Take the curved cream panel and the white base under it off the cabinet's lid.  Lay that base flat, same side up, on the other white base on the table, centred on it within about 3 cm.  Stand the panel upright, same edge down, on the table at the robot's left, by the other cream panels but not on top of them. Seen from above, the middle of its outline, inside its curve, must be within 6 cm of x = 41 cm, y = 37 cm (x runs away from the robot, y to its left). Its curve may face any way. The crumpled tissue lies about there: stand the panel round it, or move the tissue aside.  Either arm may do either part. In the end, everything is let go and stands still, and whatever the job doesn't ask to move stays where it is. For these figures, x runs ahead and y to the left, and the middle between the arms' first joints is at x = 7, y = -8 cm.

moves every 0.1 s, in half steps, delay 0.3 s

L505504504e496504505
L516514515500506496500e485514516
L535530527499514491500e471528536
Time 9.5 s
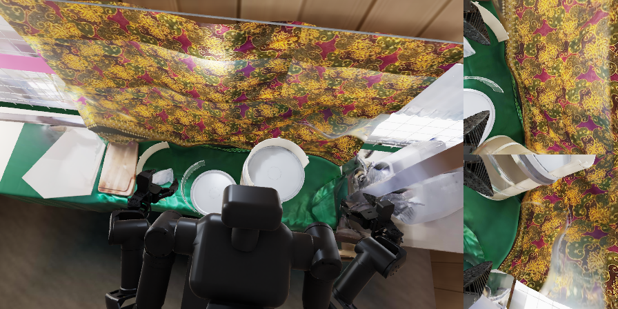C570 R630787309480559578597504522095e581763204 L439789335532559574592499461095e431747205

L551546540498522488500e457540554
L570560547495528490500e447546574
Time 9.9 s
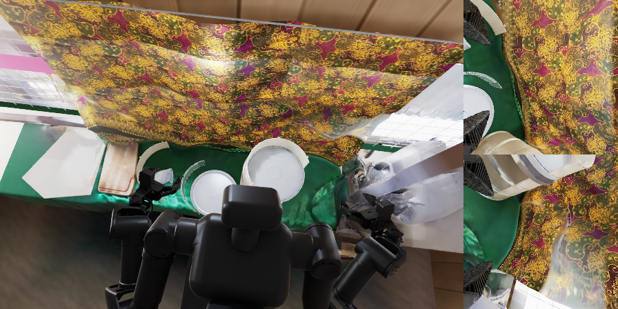C570 R630787309480559578597504522095e581763204 L443793339539558571589495455095e427750210

L580602538488542504500e435532616
L563614525484544513500e433518626
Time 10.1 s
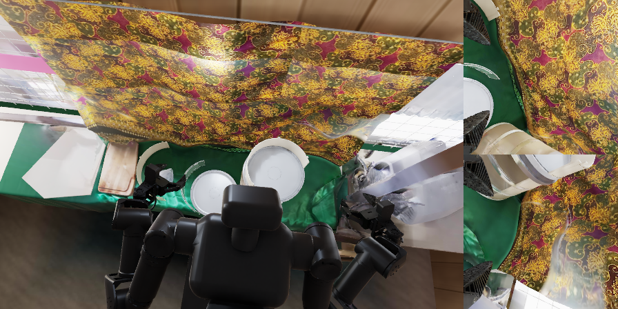C570 R630787309480559578597504522095e581763204 L450799343548558566584492446095e422755217

L531622514482544523500e436504630
L489628506480542533500e441488627
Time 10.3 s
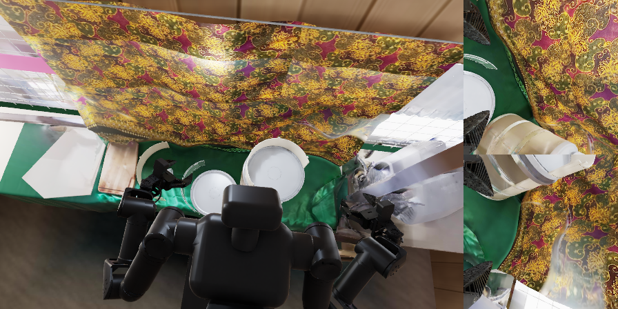C570 R630787309480559578597504522095e581763204 L459809348557560556575490435095e415758228

L441624502479538541500e446474621
L395612504482532547500e450460609
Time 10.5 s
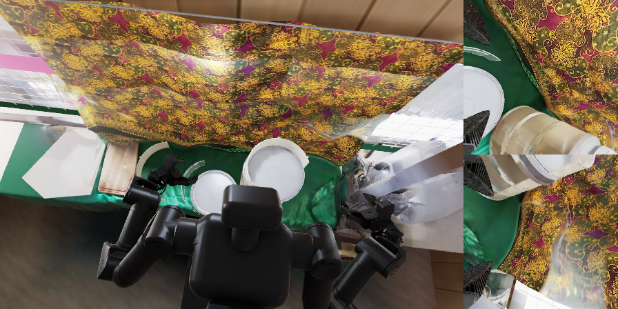C570 R630787309480559578597504522095e581763204 L464821349561567543565490424095e408760240

L356594505483526549500e455450596
L331572504483520549500e462446580
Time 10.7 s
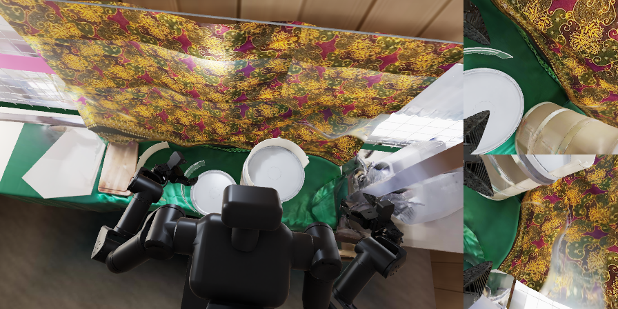C570 R630787309480559578597504522095e581763204 L462834349557577529554492416095e402758253

L324546506486514546500e469446563
L338522507491508539500e475452546
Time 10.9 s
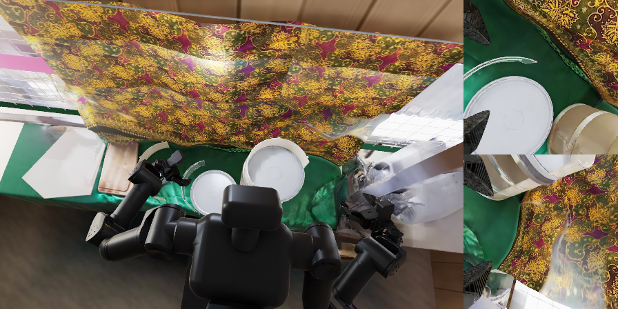C570 R630787309480559578597504522095e581763204 L450845349545587518546495411095e398754263

L369508504493504529500e481462531
L418502502495502517500e491476518
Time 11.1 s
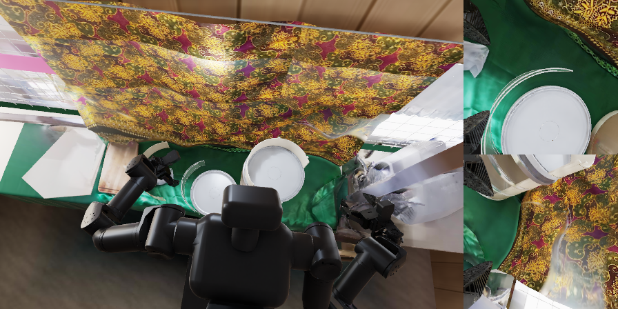C570 R630787309480559578597504522095e581763204 L432852349531595510540497409095e394748271

L465500501499500508500e497490507
L492500499
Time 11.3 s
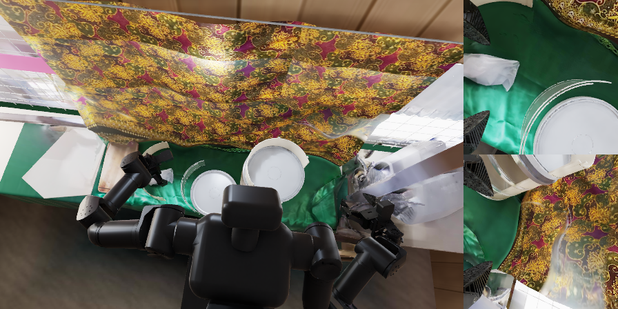C570 R630787309480559578597504522095e581763204 L417854350519598507538499408095e392744275

hold
hold
